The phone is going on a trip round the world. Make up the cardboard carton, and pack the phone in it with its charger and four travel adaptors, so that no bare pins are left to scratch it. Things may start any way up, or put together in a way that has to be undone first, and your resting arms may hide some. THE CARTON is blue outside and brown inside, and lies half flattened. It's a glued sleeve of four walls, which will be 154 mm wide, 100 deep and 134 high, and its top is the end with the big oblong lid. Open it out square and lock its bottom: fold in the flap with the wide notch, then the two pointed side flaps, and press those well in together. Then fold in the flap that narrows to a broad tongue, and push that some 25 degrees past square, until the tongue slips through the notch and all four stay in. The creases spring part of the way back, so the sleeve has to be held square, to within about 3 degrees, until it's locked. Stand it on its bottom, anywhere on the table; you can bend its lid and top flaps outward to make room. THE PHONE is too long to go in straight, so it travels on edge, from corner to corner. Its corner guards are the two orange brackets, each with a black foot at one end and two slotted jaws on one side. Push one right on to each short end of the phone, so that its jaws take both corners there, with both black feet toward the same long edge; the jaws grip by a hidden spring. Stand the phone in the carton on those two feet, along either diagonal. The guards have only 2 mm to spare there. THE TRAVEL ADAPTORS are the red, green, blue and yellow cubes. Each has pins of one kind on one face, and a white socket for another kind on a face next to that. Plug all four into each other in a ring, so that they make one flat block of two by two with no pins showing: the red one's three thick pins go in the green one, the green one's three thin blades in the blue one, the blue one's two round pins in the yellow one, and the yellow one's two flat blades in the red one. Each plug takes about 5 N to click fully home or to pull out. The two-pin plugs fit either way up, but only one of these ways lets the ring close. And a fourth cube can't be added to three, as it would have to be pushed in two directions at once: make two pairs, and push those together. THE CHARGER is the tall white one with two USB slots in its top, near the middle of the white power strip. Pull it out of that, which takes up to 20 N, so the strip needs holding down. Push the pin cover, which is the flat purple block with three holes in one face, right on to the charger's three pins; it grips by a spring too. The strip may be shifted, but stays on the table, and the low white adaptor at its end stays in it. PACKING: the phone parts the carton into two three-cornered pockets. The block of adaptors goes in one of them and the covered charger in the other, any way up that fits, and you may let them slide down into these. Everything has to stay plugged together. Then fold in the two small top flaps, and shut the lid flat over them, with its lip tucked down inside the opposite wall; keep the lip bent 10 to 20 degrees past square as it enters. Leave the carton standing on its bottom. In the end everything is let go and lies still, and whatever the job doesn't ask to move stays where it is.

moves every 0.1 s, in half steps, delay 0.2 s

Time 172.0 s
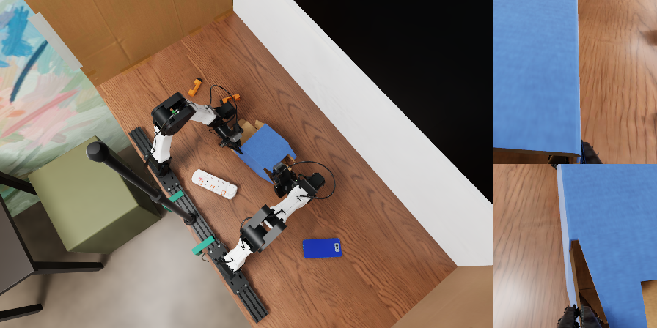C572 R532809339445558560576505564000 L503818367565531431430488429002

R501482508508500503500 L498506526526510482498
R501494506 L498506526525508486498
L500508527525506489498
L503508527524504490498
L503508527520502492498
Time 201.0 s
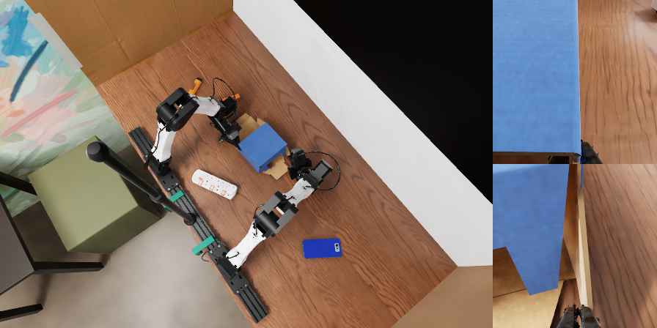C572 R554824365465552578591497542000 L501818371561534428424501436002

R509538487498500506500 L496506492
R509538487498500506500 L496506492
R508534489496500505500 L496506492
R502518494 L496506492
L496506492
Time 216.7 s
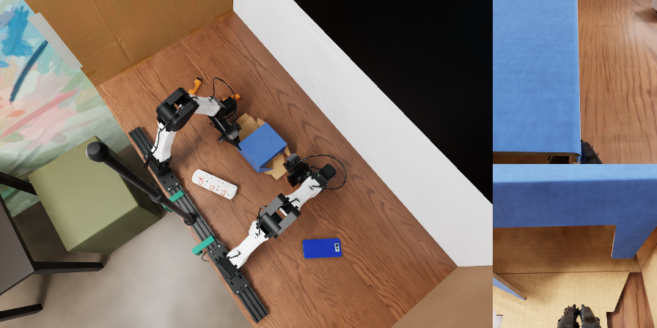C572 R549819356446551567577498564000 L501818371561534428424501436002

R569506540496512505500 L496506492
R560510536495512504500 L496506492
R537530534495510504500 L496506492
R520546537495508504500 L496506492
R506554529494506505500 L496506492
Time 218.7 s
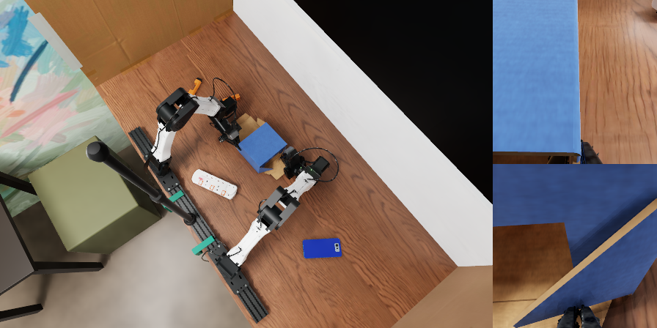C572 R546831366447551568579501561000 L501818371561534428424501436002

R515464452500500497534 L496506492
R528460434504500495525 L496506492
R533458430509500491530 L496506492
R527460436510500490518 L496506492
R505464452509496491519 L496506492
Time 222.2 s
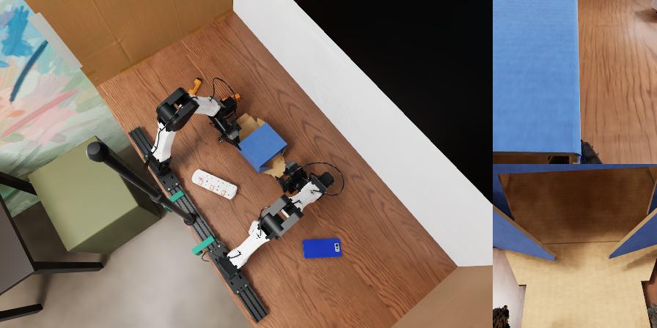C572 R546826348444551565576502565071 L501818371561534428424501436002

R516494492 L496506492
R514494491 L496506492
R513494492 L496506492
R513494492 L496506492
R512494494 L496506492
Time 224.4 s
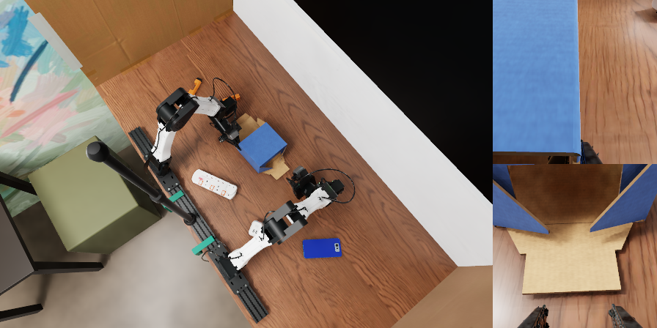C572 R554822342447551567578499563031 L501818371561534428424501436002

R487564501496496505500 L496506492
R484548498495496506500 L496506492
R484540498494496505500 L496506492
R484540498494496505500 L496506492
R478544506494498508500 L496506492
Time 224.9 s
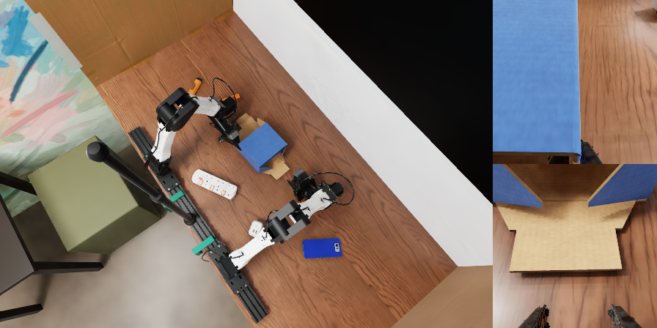C572 R555828341446551567577497564030 L501818371561534428424501436002

R471548513494498508500 L496506492
R463544517493498510500 L496506492
R456536520492498511500 L496506492
R458530521492500511500 L496506492
R458526521492500511500 L496506492
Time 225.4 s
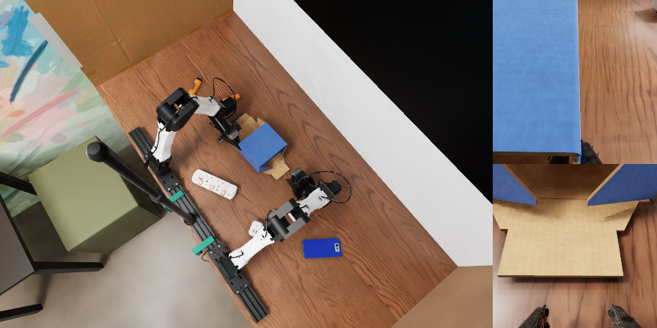C572 R554830344447551567576494565030 L501818371561534428424501436002

R458520521491502513500 L496506492
R462514522492502511500 L496506492
R468508514493502510500 L496506492
R475504507494502508500 L496506492
R474486508495500506500 L496506492
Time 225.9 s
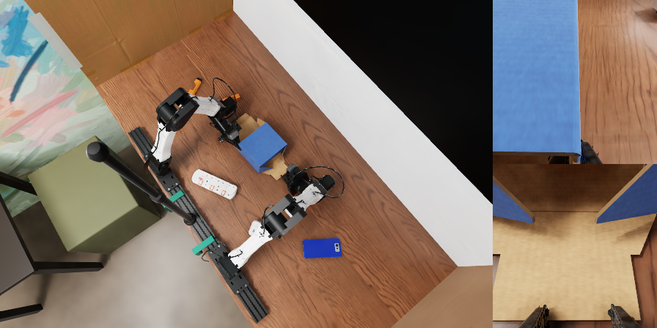C572 R549834349446551566576497565030 L501818371561534428424501436002

R469468512495498506500 L496506492
R463454520496498505500 L496506492
R461440526 L496506492
R464442529 L496506492
R463450530 L496506492
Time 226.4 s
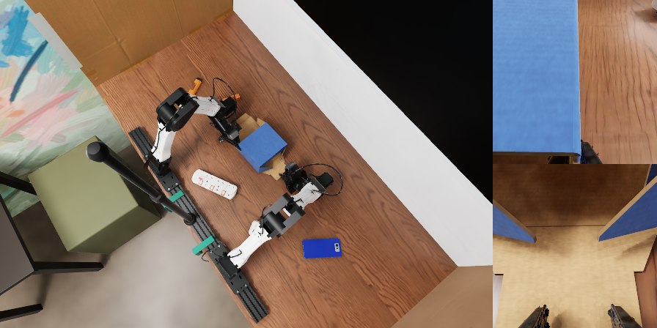C572 R547831351445552566576499565030 L501818371561534428424501436002

R459464532496502505500 L496506492
R454470536496500505500 L496506492
R455476534494502505500 L496506492
R458478534495502504500 L496506492
R463484530495504504500 L496506492
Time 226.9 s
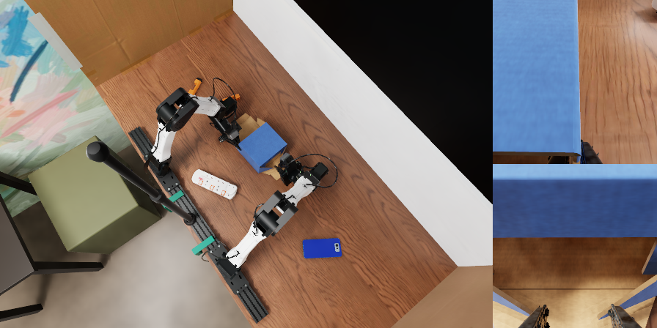C572 R541824358444551566575498566030 L501818371561534428424501436002

R466488527495504504500 L496506492
R468494524495504504500 L496506492
R468494524495502504500 L496506492
R465494524493502503500 L496506492
R462492529 L496506492
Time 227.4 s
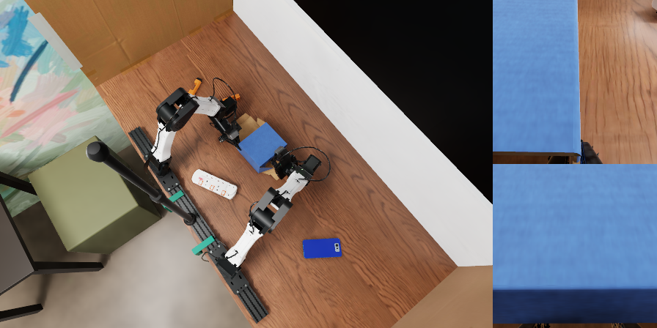C572 R535823364444551566576499565030 L501818371561534428424501436002

R457490533 L496506492
R451490534 L496506492
R451490534 L496506492
R452492532 L496506492
R458494524499498504500 L496506492
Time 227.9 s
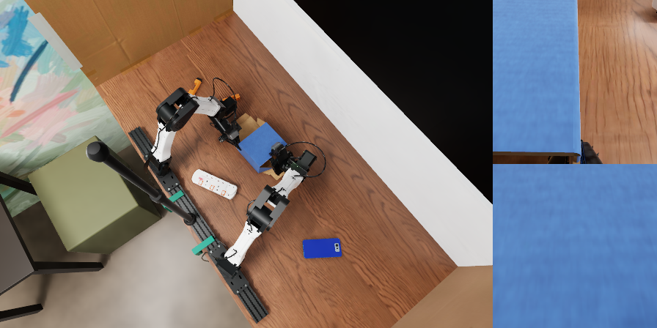C572 R532824369446553566577499564030 L501818371561534428424501436002

R460494518500496507500 L495506489
R459492515500496507500 L495506489
R461492513500494507500 L497506488
R480490490500494507500 L497506488
R500490470498494506500 L497506488
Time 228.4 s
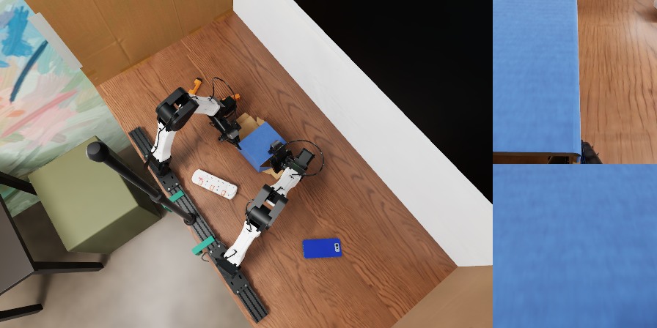C572 R532824371447553567578498563030 L501818372561534429424501435002

R511488458501496506500 L497506488
R538482448507496500500 L497506488
R557480435508498499500 L497506488
R559478442509500494500 L497506488
R560476452511498491500 L497506488
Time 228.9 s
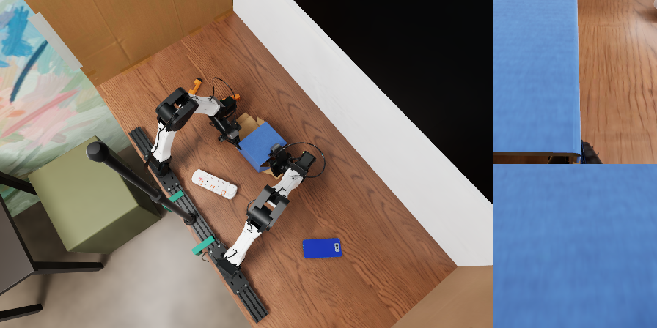C572 R532825364443553563576506564030 L501818372561534429424501435002

R551476458511498491500 L497506488
R551476463513498489500 L497506488
R549480466511498491500 L497506488
R540482475510498493500 L497506488
R536488481510498493500 L497506488
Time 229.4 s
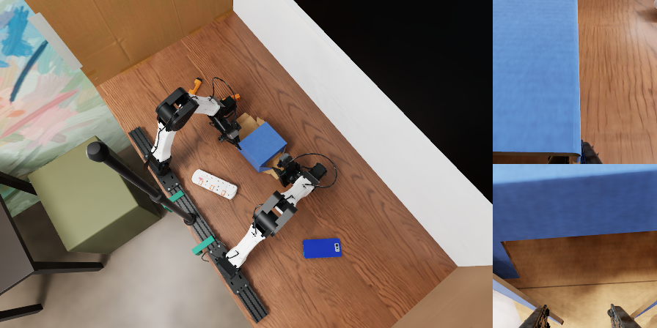C572 R539824355443552563577506564030 L501818372561534429424501435002

R531494481506500495500 L497506488
R530498480 L497506488
R530500480 L497506488
R530502480 L497506488
R530502480 L497506488
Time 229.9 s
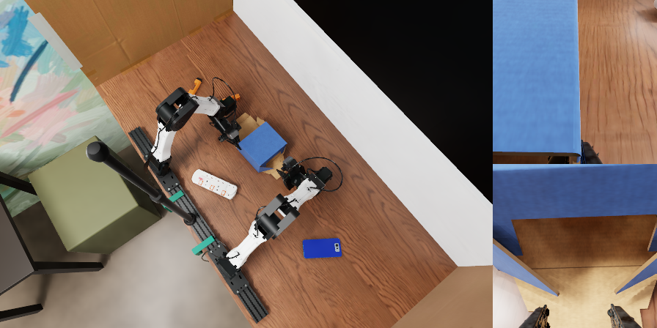C572 R543821351444552564576502565030 L501818372561534429424501435002

R526506482 L497506488
R522508486 L497506488
R518510489 L497506488
R517510490 L497506488
R515510489 L497506488
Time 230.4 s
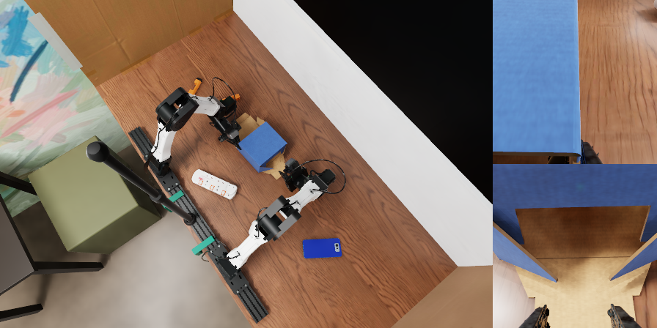C572 R546820349444552565576500565030 L501818372561534429424501435002

R515512489 L497506488
R513512492 L497506488
R506510495 L497506488
R501506498 L497506488
L497506488
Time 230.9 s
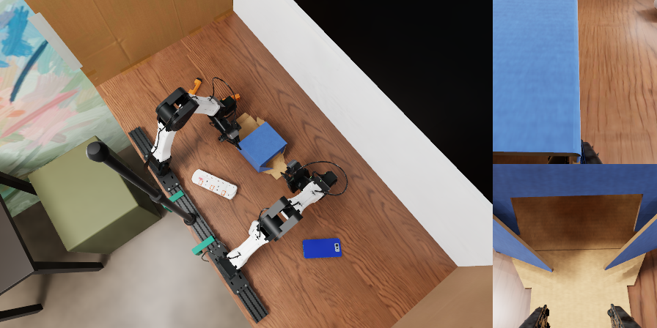C572 R547821348445551566576500565030 L501818372561534429424501435002

L497506488
L497506488
L497506488
L497506488
R519514481 L497506488
R539528464500498500500 L497506488
R536526467 L497506488
R524532480504496495500 L497506488
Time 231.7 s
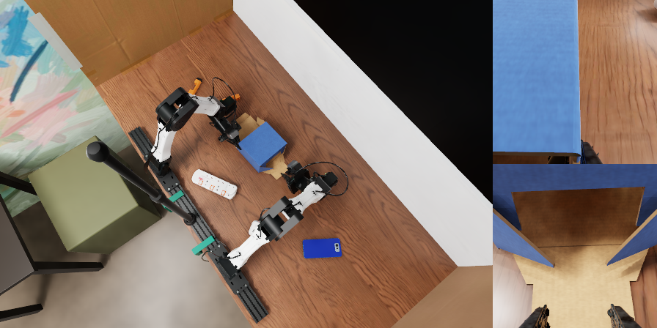C572 R548821348444551565576501565030 L501818372561534429424501435002

R507532493505496494500 L497506488
R499540502504494495500 L497506488
R492548504 L497506488
R492538504 L497506488
R490520503 L497506488
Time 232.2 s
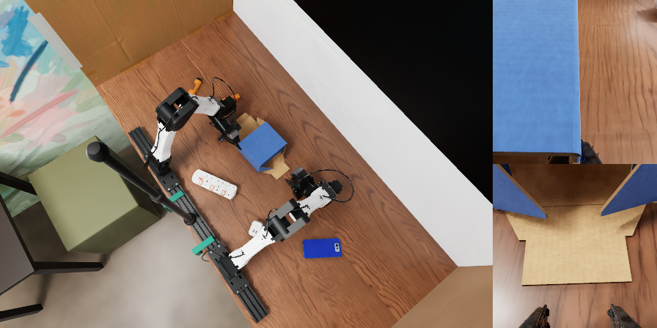C572 R553829343443551565576502565030 L501818372561534429424501435002

R489508502 L497506488
R489506502 L497506488
R485510507 L497506488
R480514510 L497506488
R473516513 L497506488
R467514518495498504500 L497506488
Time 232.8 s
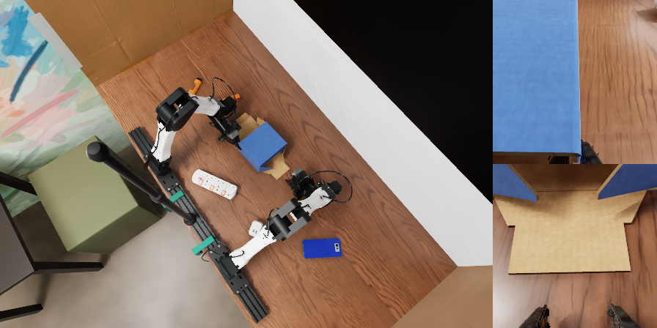C572 R554832343444551566576499565030 L501818372561534429424501435002

R464508523494500505500 L497506488
R464502523495500506500 L497506488
R463502520494500505500 L497506488
R463502520492500501500 L497506488
R467502515491498499500 L497506488
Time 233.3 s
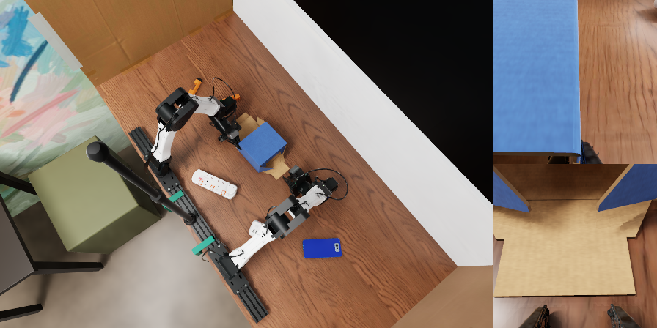C572 R551834347444548567576498565030 L501818372561534429424501435002

R470502510488498499500 L497506488
R476502505490498497500 L497506488
R478502504491498496500 L497506488
R475490507492496494500 L497506488
R470480510492496494500 L497506488
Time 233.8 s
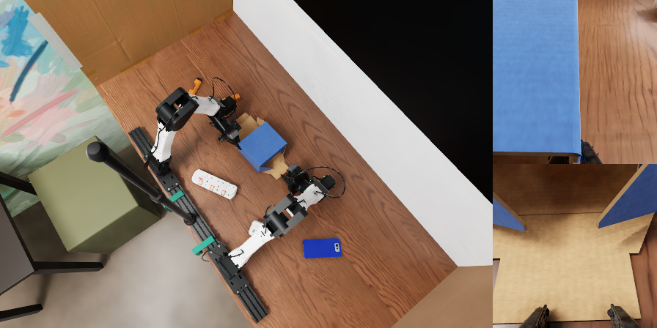C572 R549834349443547568577500564030 L501818372561534429424501435002

R468468514492496494500 L497506488
R464458519494496495500 L497506488
R462452525497496498500 L497506488
R464448526 L497506488
R474446523 L497506488
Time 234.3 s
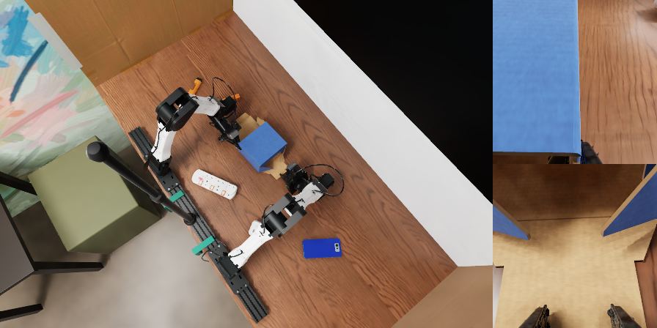C572 R547833351443550566576502565030 L501818372561534429424501435002

R478444524 L497506488
R478450524 L497506488
R478458521 L497506488
R479464515 L497506488
R481464513 L497506488
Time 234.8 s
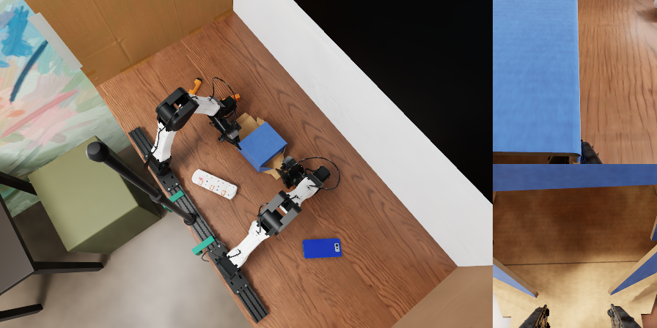C572 R543828355442550565576502565030 L501818372561534429424501435002

R485466511 L497506488
R489466509 L497506488
R491468506500500493500 L497506488
R492470504500500493500 L497506488
R492470504500500493500 L497506488
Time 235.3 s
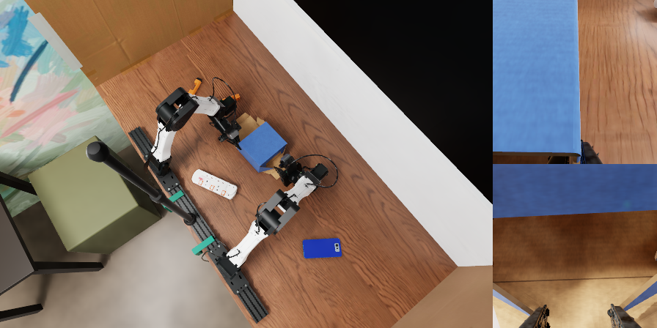C572 R541828357442550565576504565030 L501818372561534429424501435002

R492468504502500494500 L497506488
R494472505502498494500 L497506488
R498484503 L497506488
L497506488
L497506488
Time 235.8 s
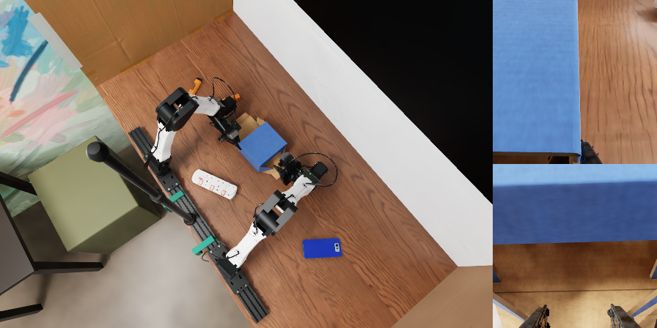C572 R540824357443551565576501565030 L501818372561534429424501435002

L497506488
L497506488
L497506488
R521502478 L497506488
R542504456500502500500 L497506488
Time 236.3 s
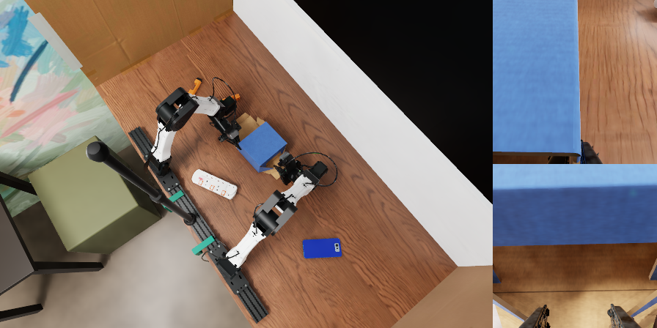C572 R540824357444551565576501565030 L501818372561534429424501435002

R546506464505502496500 L495506489
R563512454507502493500 L497506488
R559516449505500496500 L497506488
R548520461505498496500 L497506488
R542540466505500496500 L497506488
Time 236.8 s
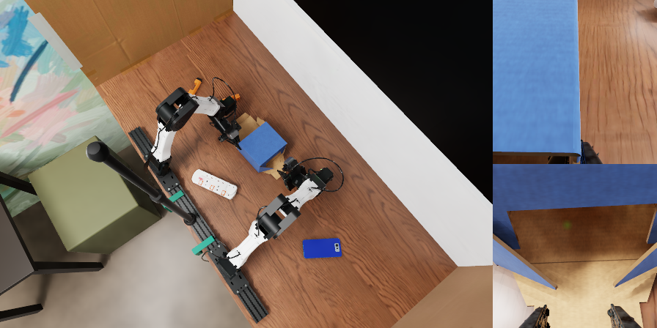C572 R544822351443552564576503565030 L501818372561534429424501435002

R532550469 L495506489
R525546476 L497506488
R519550484 L497506488
R513552492 L497506488
R509554494 L497506488
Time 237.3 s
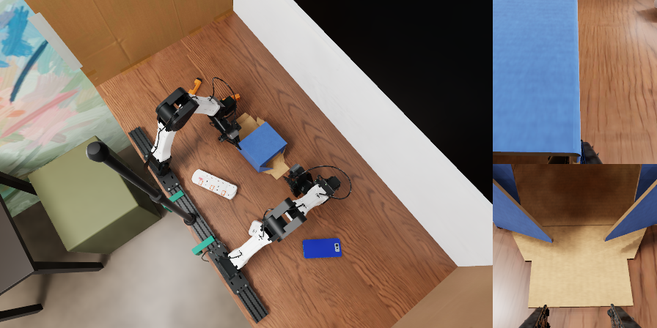C572 R551824344444552565576500565030 L501818372561534429424501435002

R507550493 L497506488
R504548495 L497506488
R500546497 L495506489
R494550498498500506500 L495506489
R492548494496500509500 L497506488
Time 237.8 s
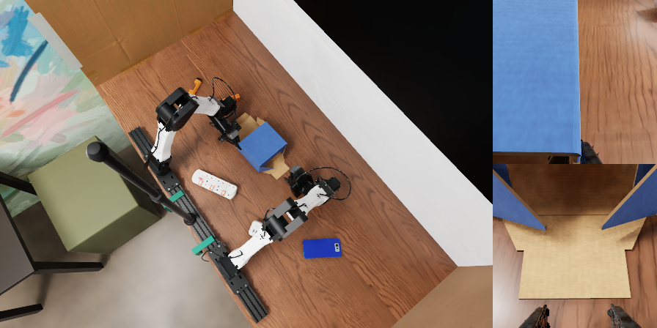C572 R552827345445552565575497566030 L501818372561534429424501435002

R489550495495500511500 L497506488
R487550501496500509500 L495506489
R487544501497502508500 L497506488
R487540498496502509500 L497506488
R485538494492502511500 L497506488
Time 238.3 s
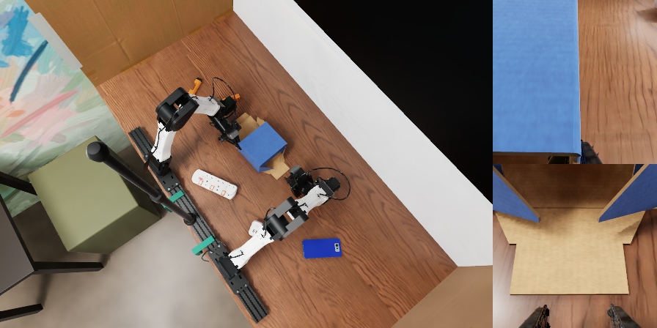C572 R552829345445552566575496566030 L501818372561534429424501435002

R489532495495502511500 L497506488
R489532495496500509500 L495506489
R490532493496500509500 L495506489
R492530494496500509500 L497506488
R492520497498500506500 L497506488
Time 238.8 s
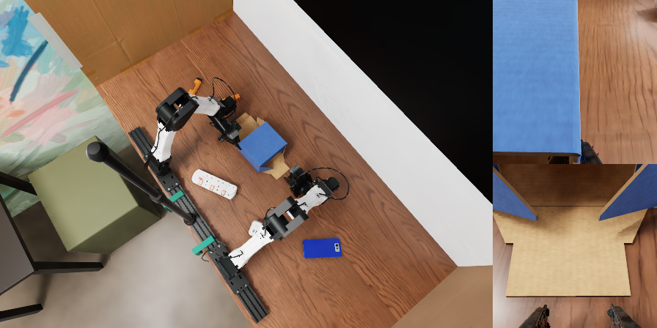C572 R552831346445552566575497566030 L501818372561534429424501435002

R497508500 L497506488
L497506488
L495506489
L497506488
L497506488
L495506489
L497502493499502502498
L500498500498500499498
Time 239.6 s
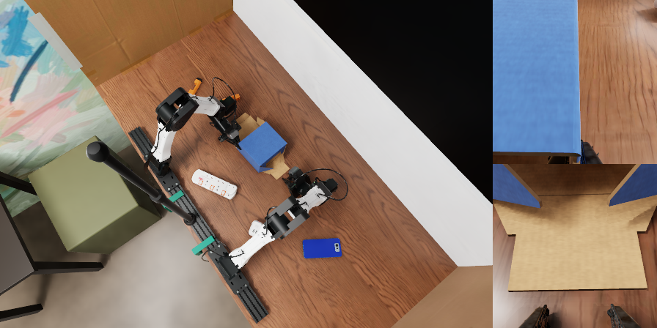C572 R551834345443551565576500565030 L501818372561534429424501435002

L499498502497500498498
L498496503494500495498
L496496505491500491498
L496496505488500489498
L495494506484498488498
L495494506482498487498
L496496505485498489498
L499496504489498492498
